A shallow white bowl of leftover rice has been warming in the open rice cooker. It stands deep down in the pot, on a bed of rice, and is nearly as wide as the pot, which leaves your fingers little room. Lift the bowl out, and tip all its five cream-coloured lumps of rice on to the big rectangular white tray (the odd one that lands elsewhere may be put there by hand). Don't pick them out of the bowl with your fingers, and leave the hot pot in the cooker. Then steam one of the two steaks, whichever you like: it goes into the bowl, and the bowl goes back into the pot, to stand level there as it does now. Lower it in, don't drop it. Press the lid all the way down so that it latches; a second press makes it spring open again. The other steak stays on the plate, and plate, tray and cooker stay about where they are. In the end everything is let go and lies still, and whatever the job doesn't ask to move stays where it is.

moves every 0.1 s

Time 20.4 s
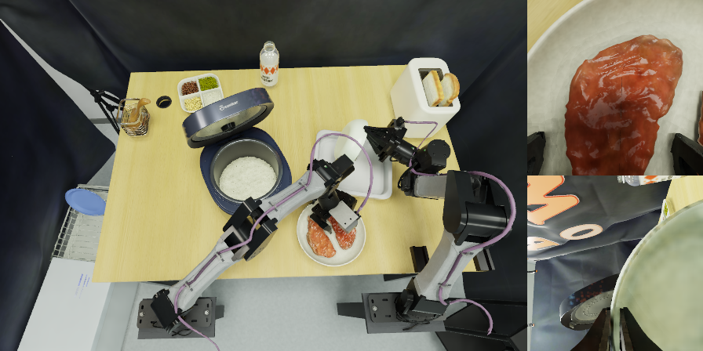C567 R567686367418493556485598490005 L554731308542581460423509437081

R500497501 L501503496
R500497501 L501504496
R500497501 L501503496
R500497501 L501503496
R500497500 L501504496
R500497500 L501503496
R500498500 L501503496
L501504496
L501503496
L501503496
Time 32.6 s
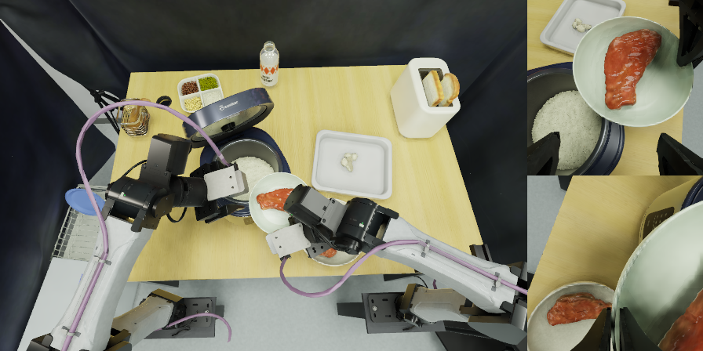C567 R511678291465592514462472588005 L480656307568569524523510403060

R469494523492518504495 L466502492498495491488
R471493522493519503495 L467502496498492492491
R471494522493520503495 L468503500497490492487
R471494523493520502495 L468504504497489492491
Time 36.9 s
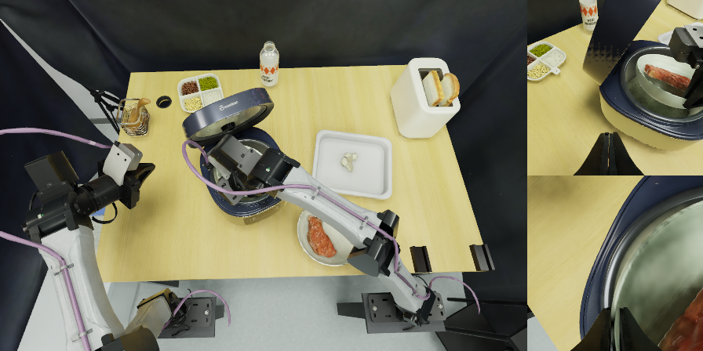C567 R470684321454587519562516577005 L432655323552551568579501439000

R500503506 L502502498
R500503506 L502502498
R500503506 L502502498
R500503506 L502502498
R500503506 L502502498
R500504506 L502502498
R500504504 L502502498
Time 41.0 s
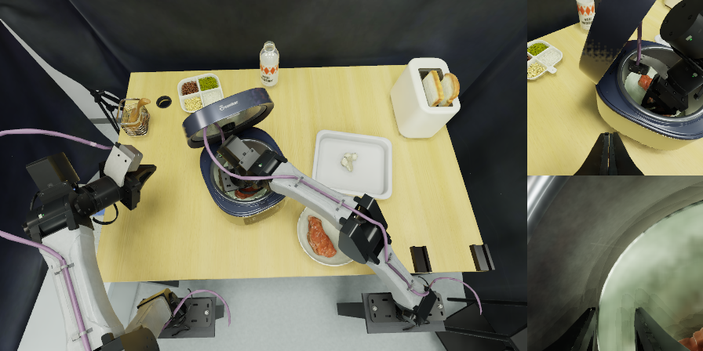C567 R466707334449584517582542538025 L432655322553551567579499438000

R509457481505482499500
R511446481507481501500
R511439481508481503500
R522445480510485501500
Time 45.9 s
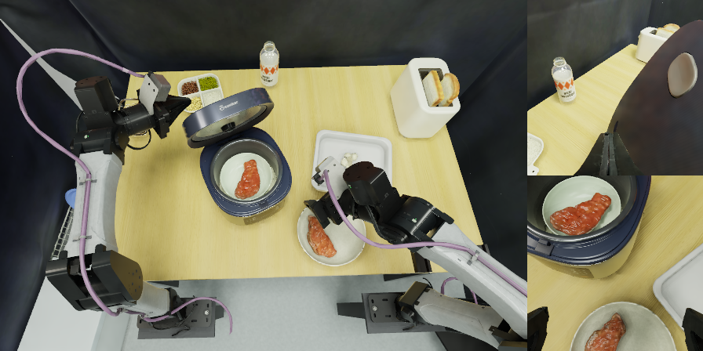C567 R529672314453573550573500569088 L452644360576528558561499421000

R501503498 L499500502
R501503498 L499499502
R502503498 L499499502
R502503498 L499500502
R501503498 L499500502
R501502498 L499500502
R502502498 L499500502
R502502498
R502502498
R502502498
R502502498 L506504489498498503490
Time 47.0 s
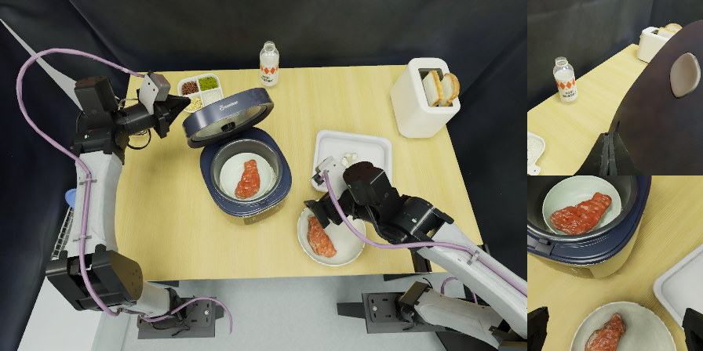C567 R529672314453573550573500569088 L452644360576529559561499421000

R501502498 L513508476497497505500
R501502499 L518509466496496506500
L520503459496494508500
L520501458495492510500
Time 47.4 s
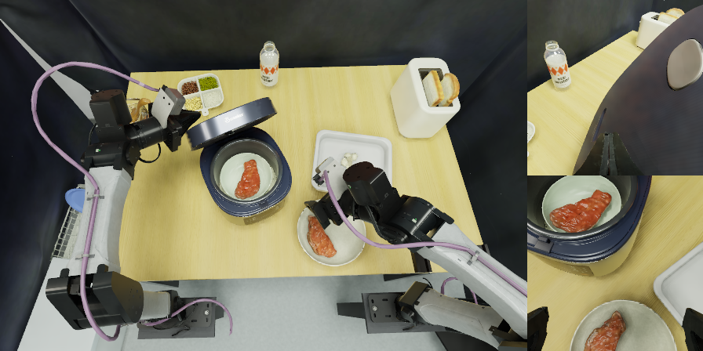C567 R529672313453573549573500569088 L457649353572535559564498423000

L520506459493491510500
L518516461489490510500
L515524463487488511500
L513526466486488511500
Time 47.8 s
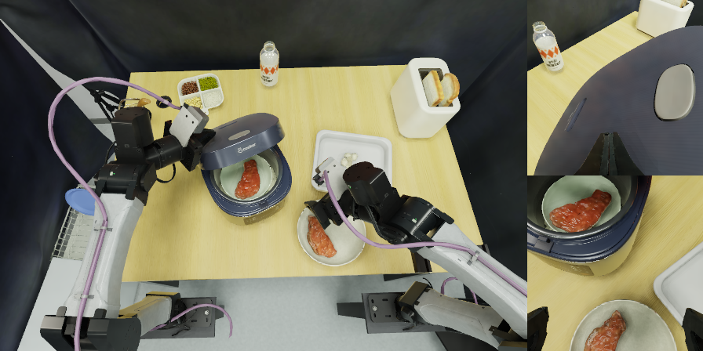C567 R529672313453574549573500569088 L467652341564547561569501427000

L511529467485487512500
L509531468486486512500
L507532470486486512500
L505536471486485512500
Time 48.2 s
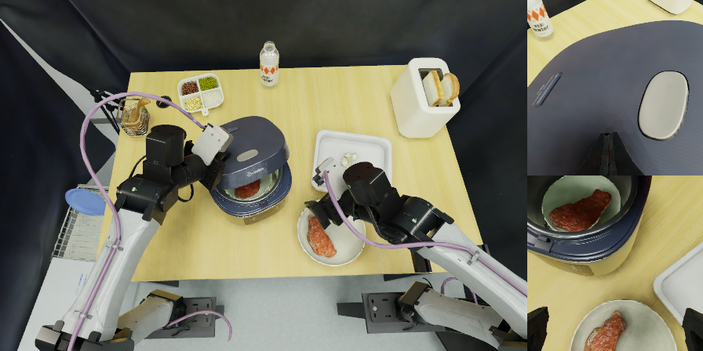C567 R529672313453574549573500569088 L475660331553561558574500433000

L503536474486485512500
L502537474486485511500
L500540477486485511500
L499543479486485511500
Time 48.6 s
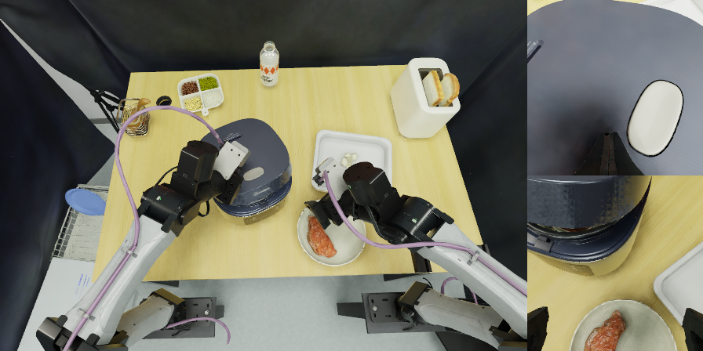C567 R529672313453574549573500569088 L480670324541572555580500440000

L499543482486486511500
L496544487488488509500
L493544492491491507500
L491543494494493505500
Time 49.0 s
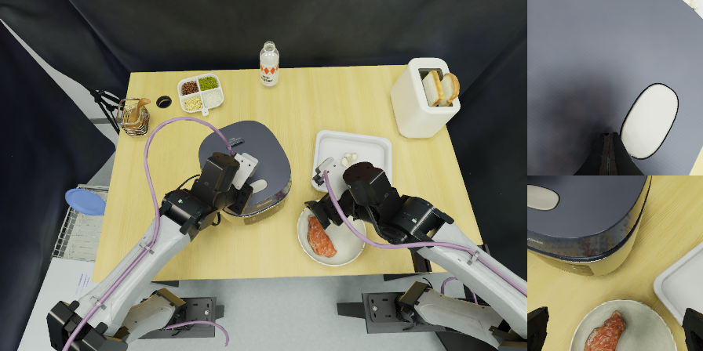C567 R529672313453574549573500569088 L483682321534579551584498446000

L491543496495494505500
L491533497496495505500
L489531494494496507500
L486513489491497508500
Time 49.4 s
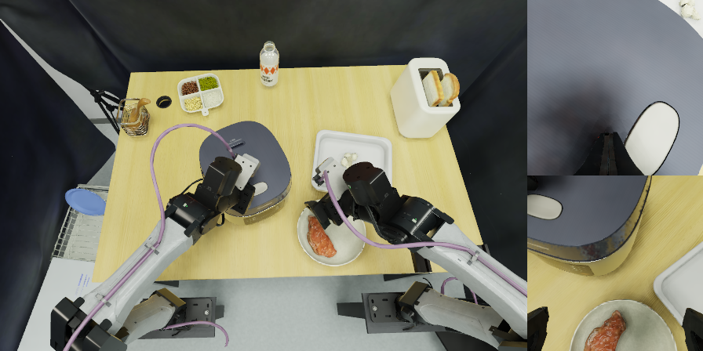C567 R529672313453574549573500569088 L484683323535576555586498449000

L484495487490497509500
L479480481491496508527
L476466476495495506527
L474457472499494503540
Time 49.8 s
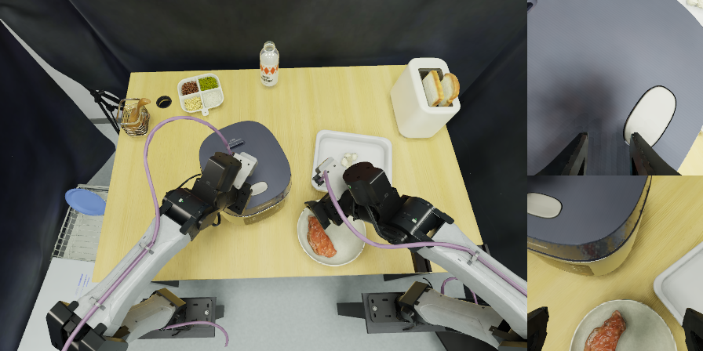C567 R529672313453574549573500569088 L481678320530581551587499451032

L472449469502493501532
L472447468504492499540
L471449468504492499536
L477468476501494501522
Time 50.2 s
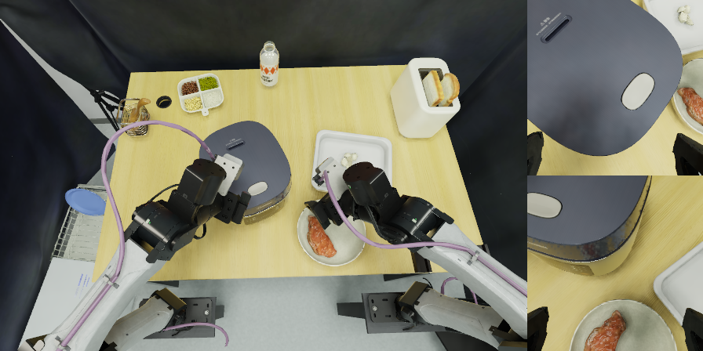C567 R529672313453574549573500569088 L476661311530577557589498455086

L483484485500495502506
L488497492498497503500
L490500494498497503500
L492498496499498502500
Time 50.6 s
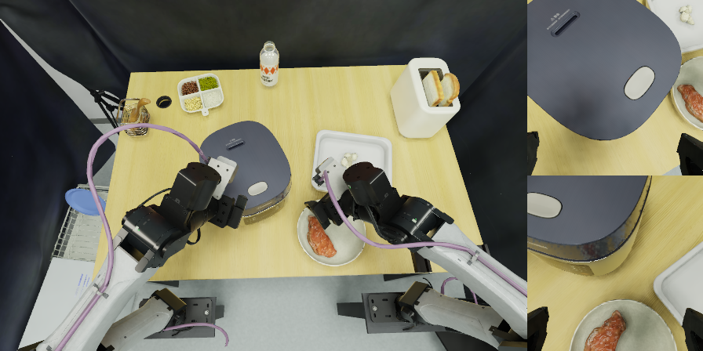C567 R529672313453574549573500569088 L474660309528578557590498457089

L493497497
L494496498
L494496498
L494496498
L494496498
L494496498
L494496498
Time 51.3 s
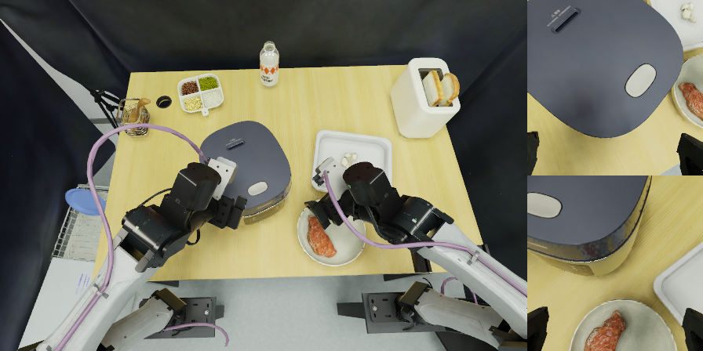C567 R529672313453574549573500569088 L474660309528578556591499457089

L495495499
L496495499
L498495499
L498497499
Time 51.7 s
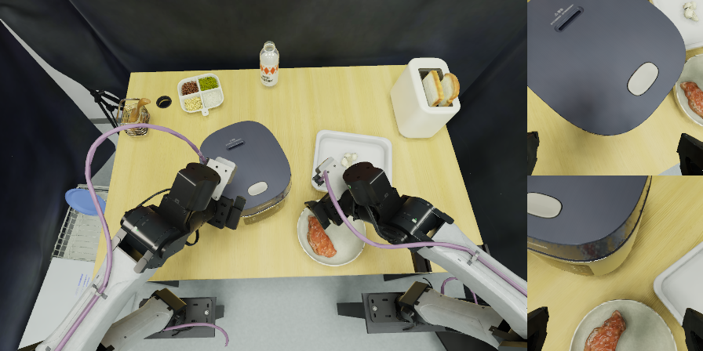C567 R529672313453574549573500569088 L473660308526579556591500458089

L498497499
L498497500
L499496499
L499496499
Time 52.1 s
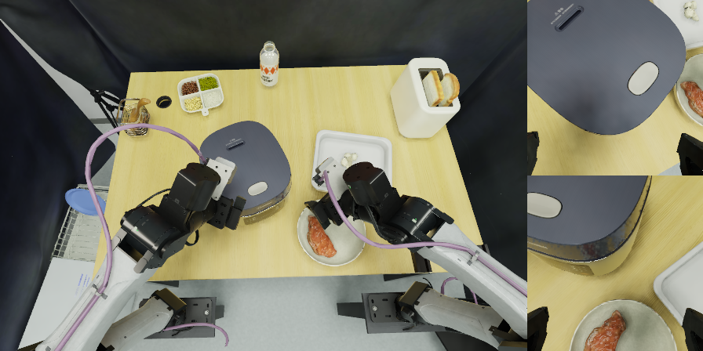C567 R529672313453574549573500569088 L473660308526579556591500458089

L499496499
L499496500
L499496500
L499496500
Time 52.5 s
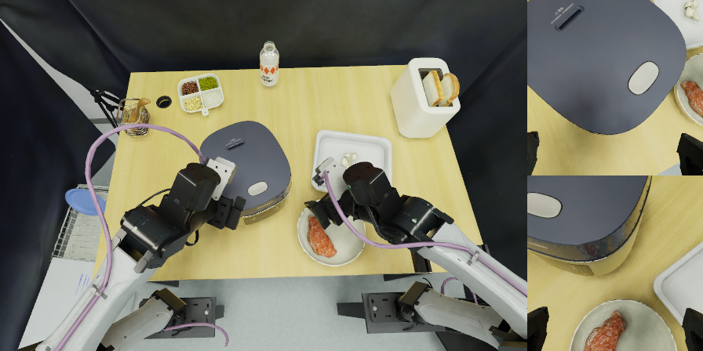C567 R529672313453574549573500569088 L473660308526579556591500458089

L499496500
L499496500
L499496500
L499496499
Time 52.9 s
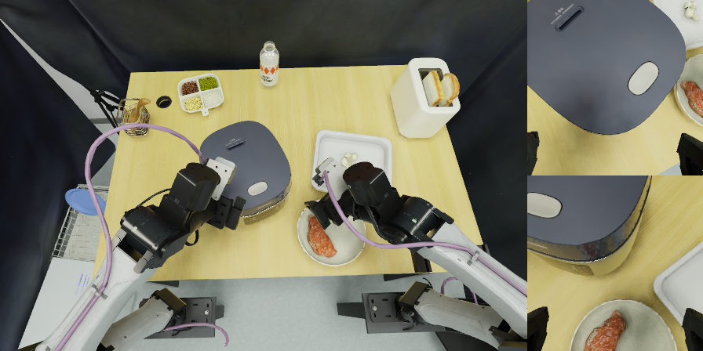C567 R529672313453574549573500569088 L473660308526579556591500458089

L500497499
L500497499
L499497500
L499497500
L499497500
L499497499
L499497500
done
